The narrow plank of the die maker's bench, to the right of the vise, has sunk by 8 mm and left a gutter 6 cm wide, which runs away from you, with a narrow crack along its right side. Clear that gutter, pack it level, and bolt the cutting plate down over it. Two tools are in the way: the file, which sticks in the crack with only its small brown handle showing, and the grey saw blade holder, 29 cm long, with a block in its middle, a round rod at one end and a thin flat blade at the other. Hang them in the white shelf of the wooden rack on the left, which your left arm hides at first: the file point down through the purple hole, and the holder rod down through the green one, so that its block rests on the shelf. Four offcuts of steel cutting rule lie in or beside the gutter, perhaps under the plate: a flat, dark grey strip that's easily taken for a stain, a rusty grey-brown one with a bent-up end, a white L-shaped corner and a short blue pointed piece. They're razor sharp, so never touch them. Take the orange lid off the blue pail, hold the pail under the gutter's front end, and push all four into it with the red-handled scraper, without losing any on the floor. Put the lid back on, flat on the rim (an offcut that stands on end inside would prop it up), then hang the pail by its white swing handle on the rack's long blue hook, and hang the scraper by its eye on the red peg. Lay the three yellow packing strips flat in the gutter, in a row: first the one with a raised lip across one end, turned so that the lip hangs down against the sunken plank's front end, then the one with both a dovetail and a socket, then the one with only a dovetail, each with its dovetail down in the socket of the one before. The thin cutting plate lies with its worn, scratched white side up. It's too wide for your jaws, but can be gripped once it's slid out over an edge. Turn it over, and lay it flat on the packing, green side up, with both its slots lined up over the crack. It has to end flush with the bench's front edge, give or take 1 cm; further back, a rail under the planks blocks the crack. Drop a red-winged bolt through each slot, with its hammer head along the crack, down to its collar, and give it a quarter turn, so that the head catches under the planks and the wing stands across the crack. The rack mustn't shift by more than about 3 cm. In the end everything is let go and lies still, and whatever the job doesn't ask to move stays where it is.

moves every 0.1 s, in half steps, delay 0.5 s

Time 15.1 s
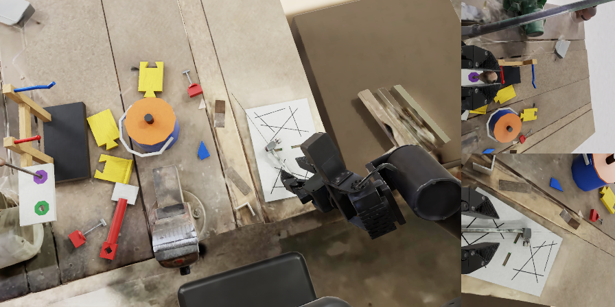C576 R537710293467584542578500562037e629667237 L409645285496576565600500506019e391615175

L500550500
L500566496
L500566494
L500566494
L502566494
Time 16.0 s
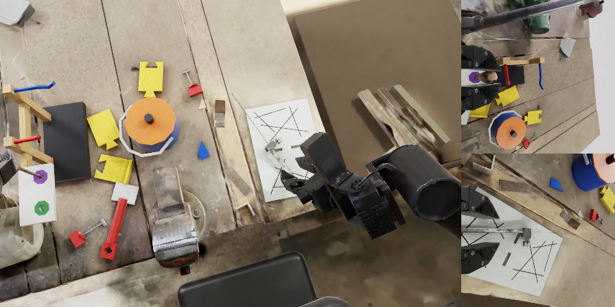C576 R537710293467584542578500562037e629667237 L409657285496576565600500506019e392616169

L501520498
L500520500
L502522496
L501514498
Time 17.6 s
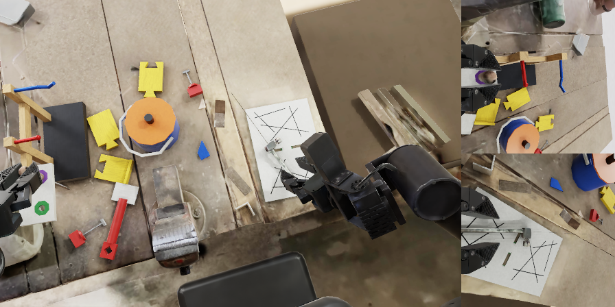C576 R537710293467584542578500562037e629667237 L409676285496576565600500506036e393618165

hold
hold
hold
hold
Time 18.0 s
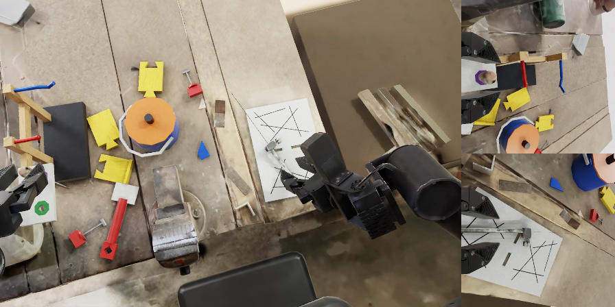C576 R537710293467584542578500562037e628668237 L409676285496576565600500506044e393618165

hold
R492516508500502500500
R487528514500504500500
R483532510
R490518504
R492514503
R493516506500502500500
R491516505
R492512503
R494510504
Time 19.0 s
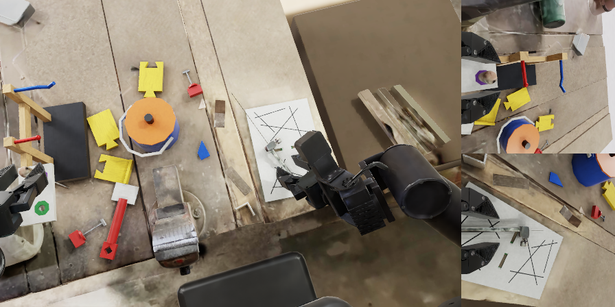C576 R536715295468584543580500561037e626670236 L409677285496576565600500506044e393618165

R494512504
R494514504
R494512504
R495506502499500502464
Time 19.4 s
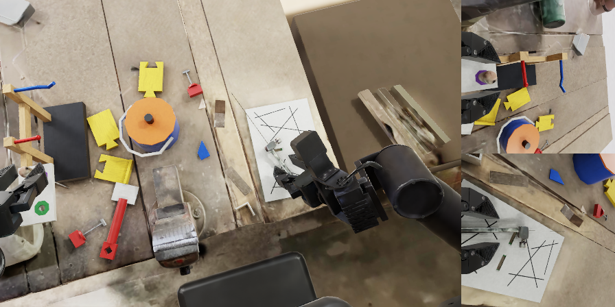C576 R534718297468584543580499560037e624672236 L409677285496576565600500506044e393618165

R496502500499500502464e505494504
R498502499500500500475e505494504
R501502498500500500494
R501502498500500500494
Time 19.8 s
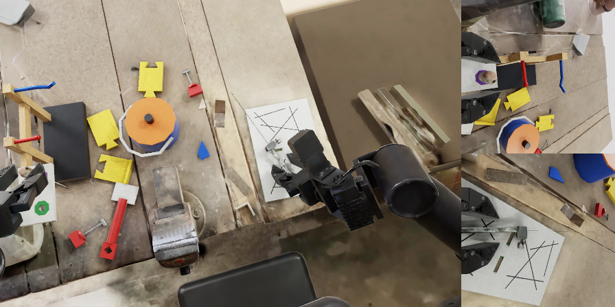C576 R534720298468584543580499560037e623673236 L409677285496576565600500506044e393618165

R501502498498500499494
hold
hold
hold
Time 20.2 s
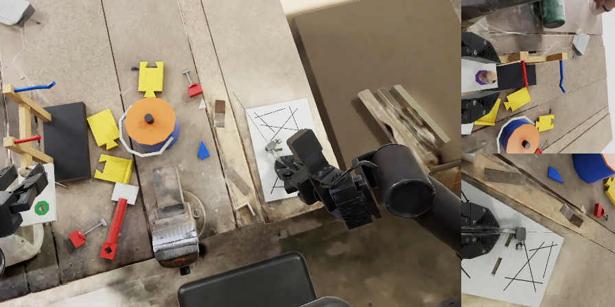C576 R533720298467584543580500560008e623673237 L409677285496576565600500506044e393618165

hold
L501478481
L504454460
L498452469
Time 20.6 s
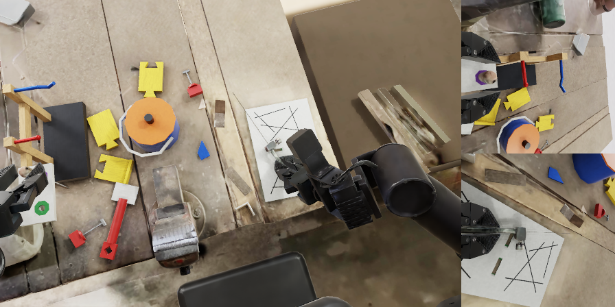C576 R533720298467584543580500560008e623673237 L409677285496576565600500506044e393618164

L502460479503502503516
L513464479500508504516
L519472491501512509512
L523484503502514510505
L540494513500524515500
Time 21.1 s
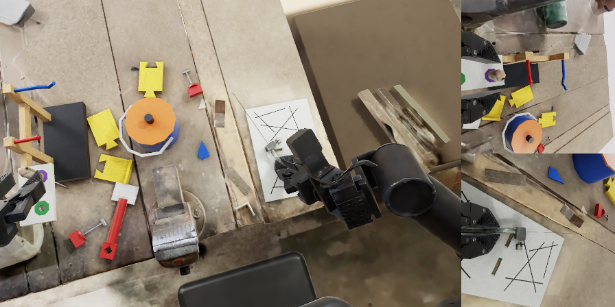C576 R533720298467584543580500560008e623673237 L410671279496576564600500506044e394617161

L553496518500532520500
L562496522500536520500
L561496519500536520500
R500472500 L561494519500536520500
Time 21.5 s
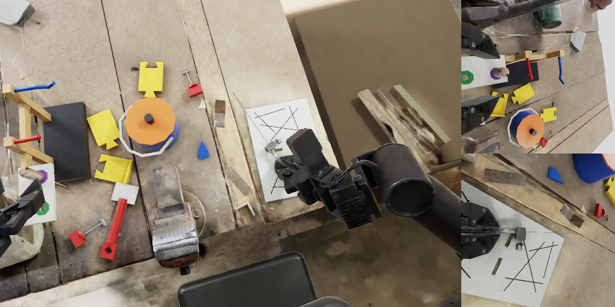C576 R533720298467584543580500560008e623673237 L412667276497577564600504500059e395616160

R500444500 L561494519500534520500
R490436509509496504494 L563494520500534520500
R484444513514492504493 L563496520500536520500
R471458507517484505494 L563496520502536520500
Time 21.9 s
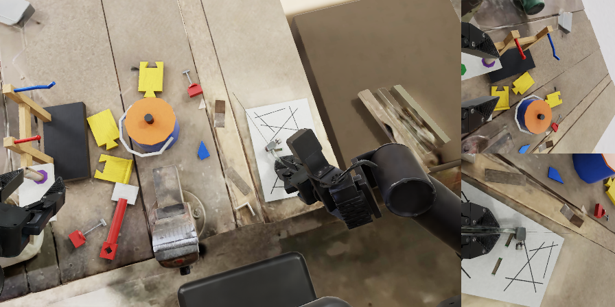C576 R533720298467584543580500560008e623672237 L422667279501577564596517478060e393617167

R461464510523478508494 L563496520501536522500
R453464504525474508493e509492499 L564496518500536522500
R450464501525474508493e514484502 L564494518500536520500
R452464501527472509494 L564494518500536520500
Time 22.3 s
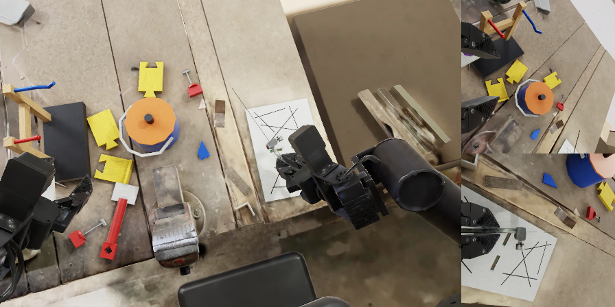C576 R532711297466583544579499562008e623671240 L435667283506579562583531453060e391617180

R451464499527472509494 L564496518500536520500
R452466495525472508494 L564498518500536520500
R450468494523472508494 L564500514498536521500
R451468497525472508494 L562500513498536521500
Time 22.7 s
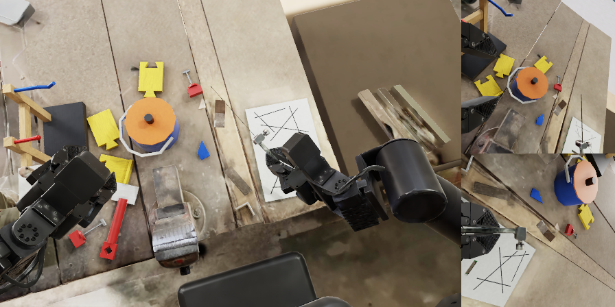C576 R524705300455573551567490573008e624670241 L446667287509580559563542434060e392616194

R450466496525472508494 L561498515500536520500
R452468495526472506494 L561500515500536520500
R451468497525472508494 L559500514500536522500
R471482496513484505494 L534500506500520515500e520458526
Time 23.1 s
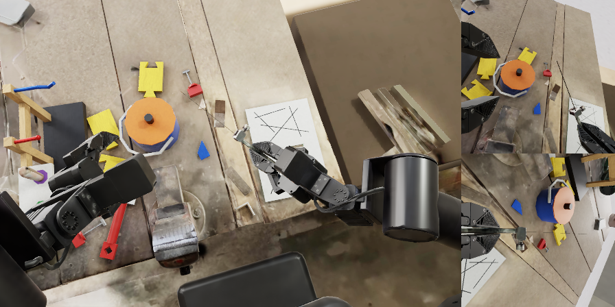C576 R514699301441560553553479582008e628665241 L458666290512582556538548421060e394614207

R475484498512486503494 L527498507502516512500
R470474500517482505494 L533494514501522513500
R470474500515484506494 L535498510499522513500
R483486499507490503494 L518498508501512509500
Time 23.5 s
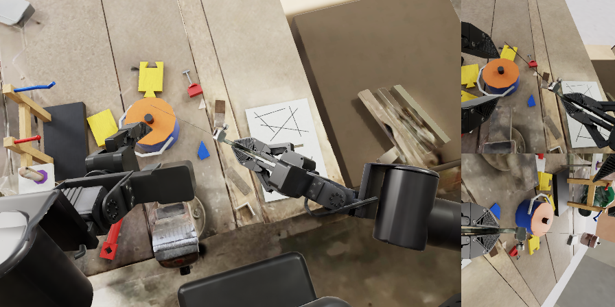C576 R506693302429548551540467586008e631661243 L469666293514584553514551415060e398609215

R485484500507492503494 L515498506501510507500
R481482499509490504493 L517500505500510506500
R482482497509490504493 L517500505500510506500
R484484497509492504493 L516500504500510506500
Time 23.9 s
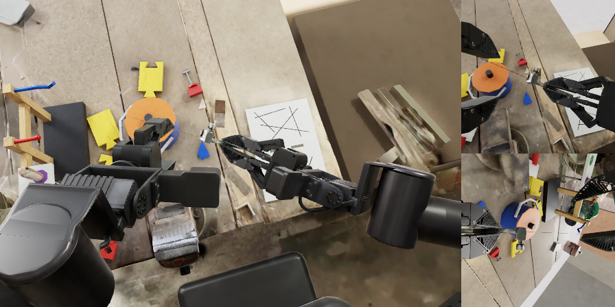C576 R500690302422541547530459586008e631660245 L477666295514585550494551414060e402602221

R484484497507492503494 L516500504500510506500
R484484497507492503494 L515500506500508504500
R483482499507492503494 L513500505500508504500
R488486497505494504494 L508500501500506504500
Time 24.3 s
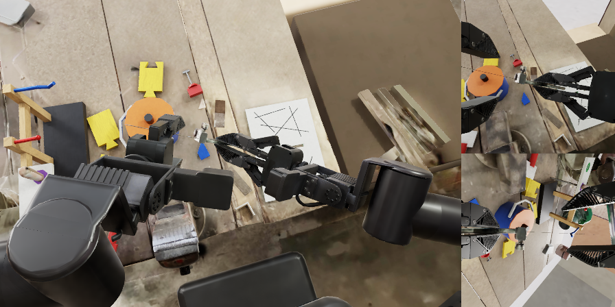C576 R497688302419537545526455585008e631660246 L480666296513586549486551415060e405599223

R493488497
R495492496
R495492496
R497490497
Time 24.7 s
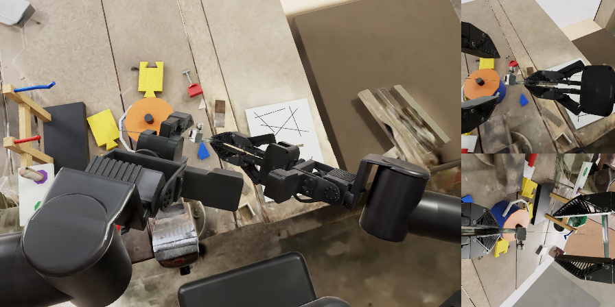C576 R495687303416535543523451584008e630660246 L483666297513587548479550416060e407597225

R497490497
R497490497
R495490496
R495490496
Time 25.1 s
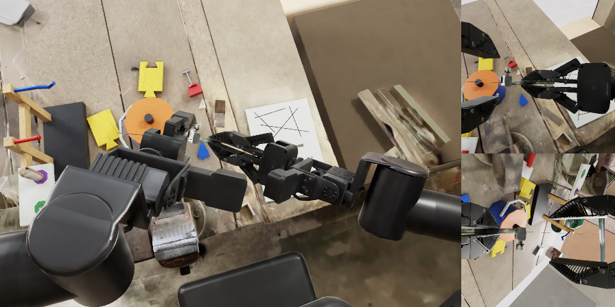C576 R494686302416533542522450584008e630660247 L483666297513587548478550416060e407596226

R497492497
R497494497
R496494498
R496494498
R497494497
R497494497
R497494497
R496494498
R498494499
R499494497
R497494497
R496494498
R498494499
R499494497
R497494497
R496494498
R496494498
R499494497 L503520512
R499494497 L505538519
R497494497 L503544514
R496494498 L503536512
R496494498 L503528512
R499494497 L502524510498502499500
R499494497 L503520508
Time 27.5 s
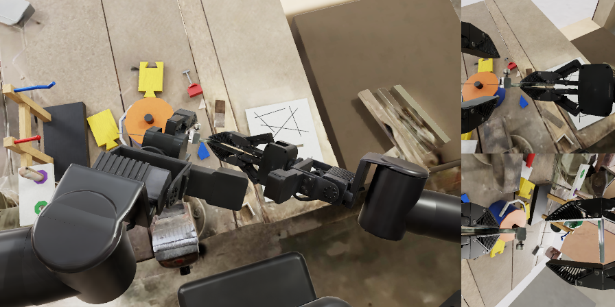C576 R494686302416533542523450584008e630660247 L484668299513586549478551417060e408597227

R496494498 L500512504
R496494498 L500512504
R499494497 L501512507
R497494497 L501516507
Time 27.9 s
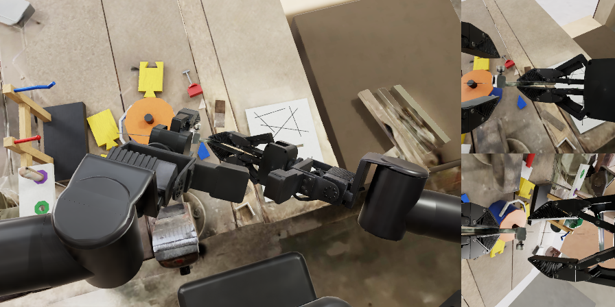C576 R494686302416533542523450584008e630660247 L484674301513587548477550416060e409600230

R496494498 L503514508
R497494497 L500512504
R497494497 L501506503500500500460
R497494497 L499502502500500500460
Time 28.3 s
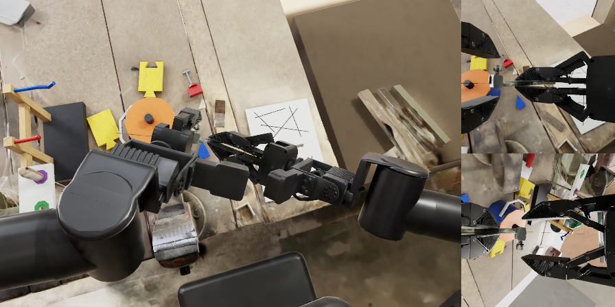C576 R494686302416533542523450584008e630660247 L484677303513587548477550416060e410601231

R497494497 L499500502501500498460
R498492499 L498502499498498499463
R498494499 L498502499500498500463
R498494499 L500502500500500500463
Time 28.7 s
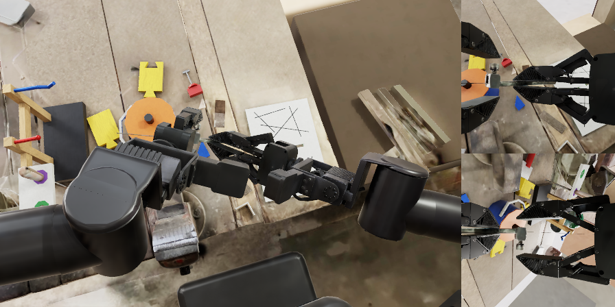C576 R494686302416533542523450584008e630660247 L485679304513587548477550416055e410602232

R498494499
R498494499
R496494498
R496494498
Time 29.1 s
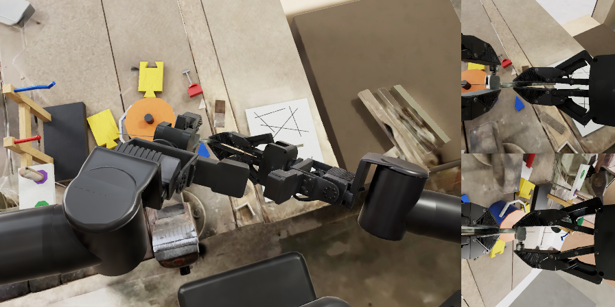C576 R494686302416533542522450584008e630660246 L485679304513587548477550417038e410602232

R498494499
R498494499
R498494499
R498494499
R496494498
R496496498500498500528
R498496499500498500529
R500500500500500500523
R503510499499502497509 L501496503
R503510499 L501496503
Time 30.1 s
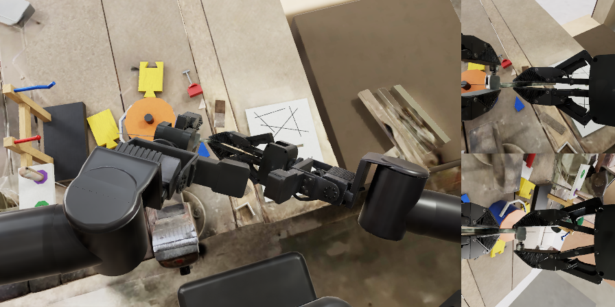C576 R494686302416533542522450584008e630660247 L485679304514587548477550417038e410602232

R502510501 L501496503
R502510501 L501496503
R504510502 L501496503
R504512502 L501496503
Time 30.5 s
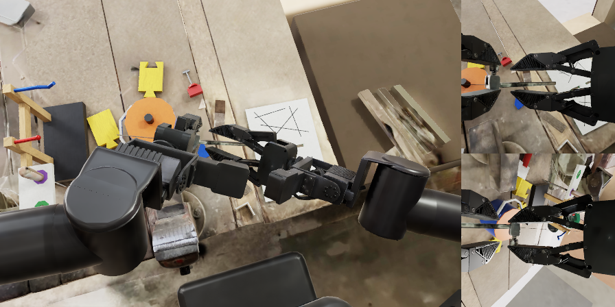C576 R494684302415532542522450584034e630660247 L485680303513587547477549416038e410602232

R504512502 L501496503
R504512502
R504512502
R504512502
R503510499
R501506498
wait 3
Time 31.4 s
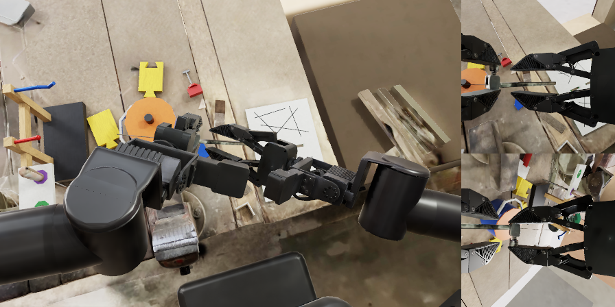C576 R494684302415532542522450584035e630660247 L485680304514587548477550416038e410602232

R519496491 L474488489501502509490
R538488481 L448476478500504520490
R550486480 L436470473499506523490
R539496486498500495536 L436468473501508522490
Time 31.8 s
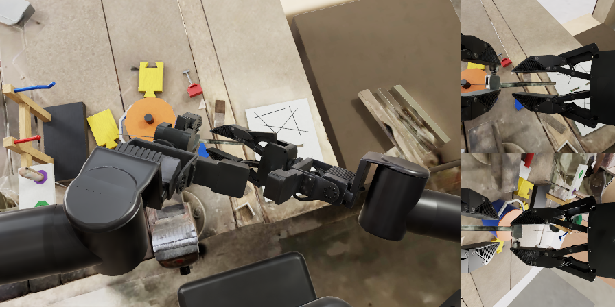C576 R494685302415533542522450584035e630659247 L485680304514587548477550416038e410601231

R525504491497498492536 L432468476501506522490
R518502494496498494526 L433470474501504522490
R512506498496498494510 L433468474501506522490
R506508500498498495500 L434470472501506524490
R504506502498500495500 L433468474501504522490
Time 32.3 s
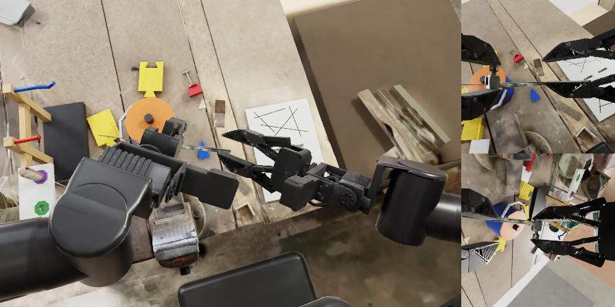C576 R501683299416534542522451584043e636652244 L474674299503588547466545418038e408594224

R507516503493498486500 L436468473501506522490e482490440
R505522504491496481500 L434468472501506522490e480496439
R502518510491496481500 L436472471500506522490
R502520505488496482500 L436470473500504522490
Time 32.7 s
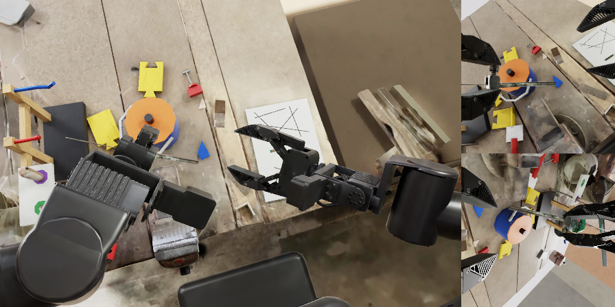C576 R503684298416538539518452586070e638648245 L461668294490587548455539420038e405588214

R503520508491496481500 L436470473500504522490
R505522509491496481500 L436470473501506522490
R502520510491496481500 L436470473502506520490e473544436
R502522510489496480500 L436470471500504520490e467566440
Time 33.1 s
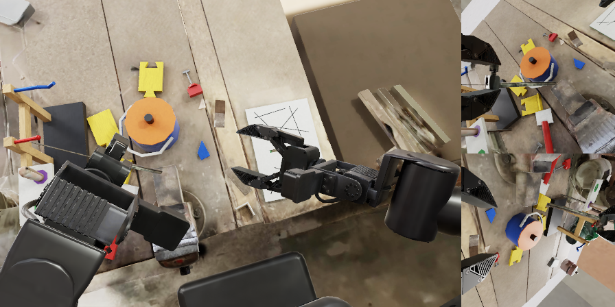C576 R506690298422552535511457589070e636649247 L448662288479585549444530423038e401585202

R502522510489496480500 L440472472501504518490
R504522510491496481500 L439472474501504518490
R502522510491494481500 L439472474500504520490
R503524508489496480500 L440470477500506520490e483602463
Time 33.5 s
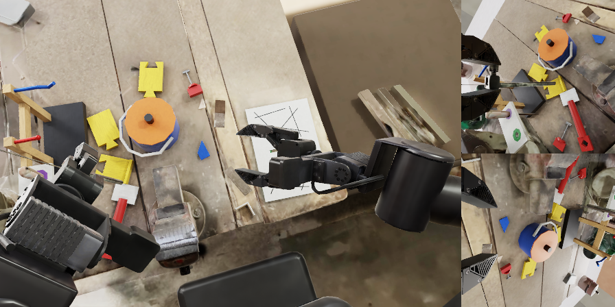C576 R507696299429564528503463593070e631652253 L436656283468580550437521425038e399587191

R501510507494498489500 L467482486502504510490e489578480
R501518507491496485500 L473496486501500503490
R509536508485494474500 L468494482498504510490
R502520510492496483500 L476492490501502507490
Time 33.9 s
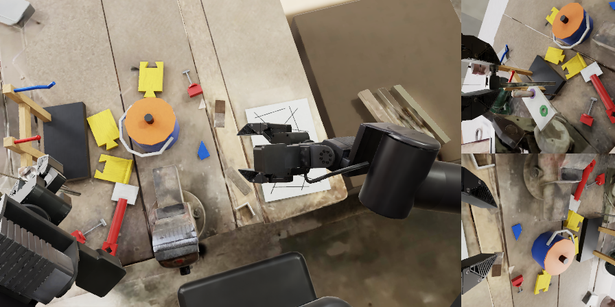C576 R509702300440578518494472596070e624653261 L422650277456574552430508429038e393602180

R502516512494496484500 L490498498
R508526508489496480500
R503524508491496481500 L499504497
R501510507496498490500
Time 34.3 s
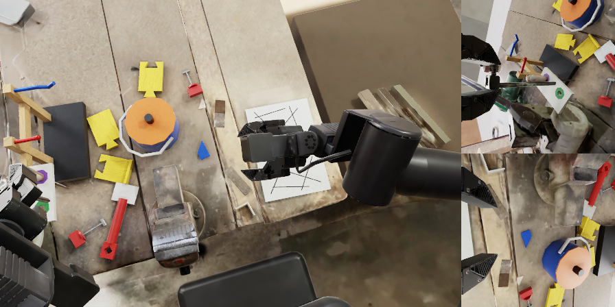C576 R510709300451587509488483598070e617652267 L414646273451569553427502431038e392614175

R502508505497498492500 L501506498
R505512504496498490500 L501510498
R503514503494498489500 L501512498
R502512505496498490500 L503514499
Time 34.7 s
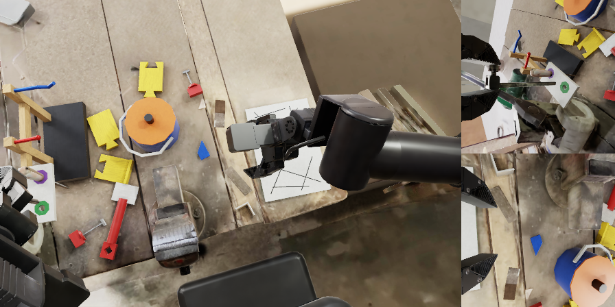C576 R511713302462593502484491598070e610649274 L413646273451568554428502431038e392618174

R504512506496498490500 L503514499
R503512503494498489500 L503516497
R500506504496500494500 L503512497
L503508497
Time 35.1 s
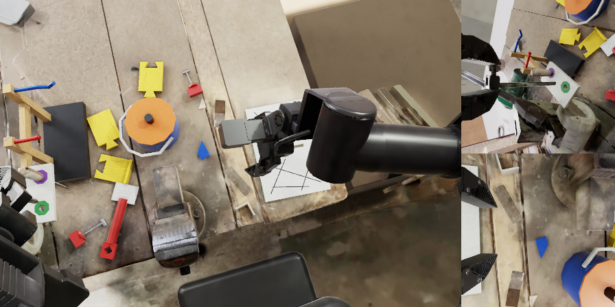C576 R512715302468595499482495598070e606647277 L412646273451568554428503431038e392618173

L501506498
L501506498
L503506499
L503506499
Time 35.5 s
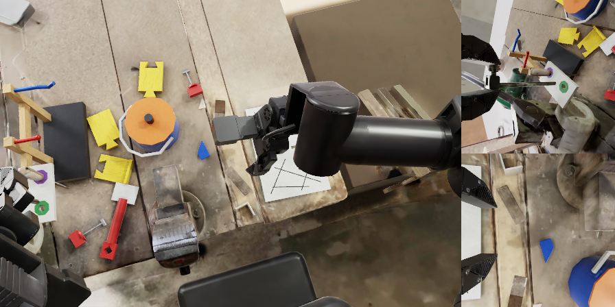C576 R513718303475597495481500598070e602645280 L412648273451568554428502431038e392619173

L501506498
L501506498
L503504499
L503504499
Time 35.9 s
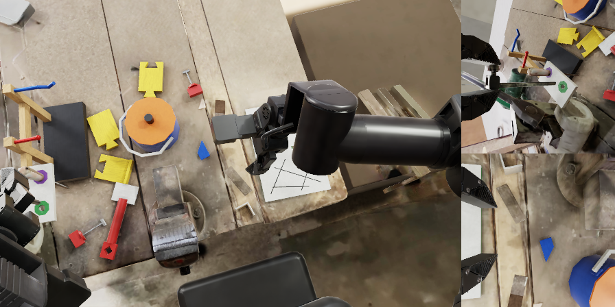C576 R513718303475597495481500598070e601645280 L412648273451568554428503431038e392620173

L503506499
L503506497
L502506496
L501506498
L503504499
L503504499
L501504498
L501506498
L503506499
L503504499
L501504498
L501506498
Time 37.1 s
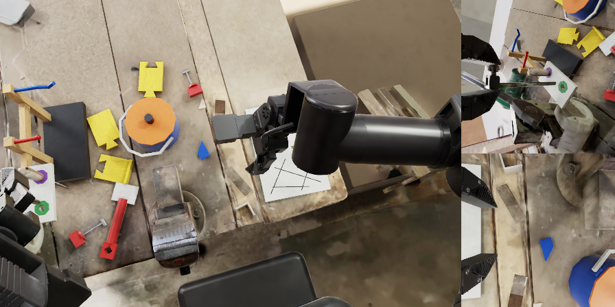C576 R513718303475597495481500598070e601645280 L413648273451568554428503431038e392620173

L501506498
L501504498
L501504498
L503504499
L500512496
L499518493
L499522491
L501520492
L501520492
L501520492
L500518494e501500492
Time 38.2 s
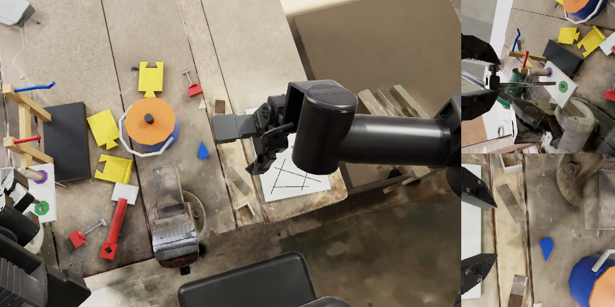C576 R513718303475597495481500598070e601645280 L412649273451568554428503431038e392621173

L502512496e500492494
L502512494
L504508495
L503502499
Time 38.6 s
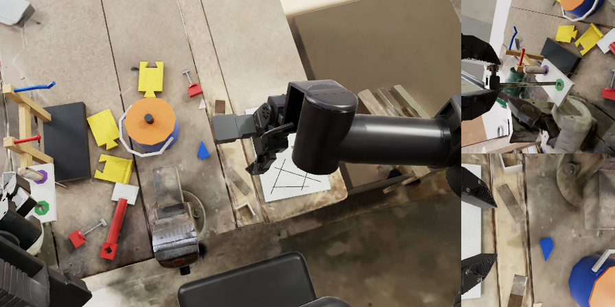C576 R513718303475597495481500598070e601645280 L412651272451568554428503431038e392624171

L503504499
L503504499
L503504499
L503504499
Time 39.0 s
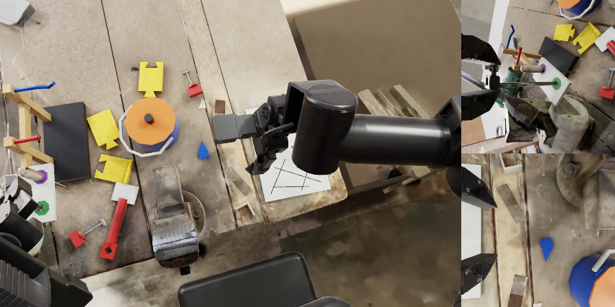C576 R513718303475597495481500598070e601645280 L411653271451568554428503431038e392624170

L503504499
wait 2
L501504498
L500508500
L500512500
L499512497
L501514498
L500516500
L501512498
L501504498
